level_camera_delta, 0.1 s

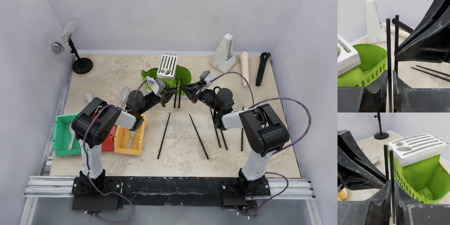R 65 784 543, -81 -11 58, 58 3 81, 5. L 28 808 544, 82 -12 56, 56 -1 -83, 5. Camera 975, 0 88 47, 100 0 0

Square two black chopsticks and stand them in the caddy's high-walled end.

R501467502489498498495 L497464500492499503495
